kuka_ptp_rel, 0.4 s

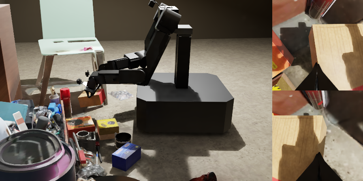R joints -26 -2 36 -65 -35 -33 53, 608 -3 195, 39 24 -89, -4 -96 -28, 0. L joints 26 -12 -26 64 37 2 -61, 622 125 198, 31 -33 -89, -22 -94 27, 0. Torso joints 317. Base. Camera 257 1995 926, 3 -94 -34, -100 -3 0

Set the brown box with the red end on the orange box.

R: PTP_REL {A1 -0.79, A2 -0.14, A3 1.33, A4 -0.57, A5 -1.34, A6 -0.08, A7 -0.54}
L: PTP_REL {A1 -0.01, A2 0.27, A3 0.08, A4 0.38, A5 0.16, A6 -0.03, A7 0.17}
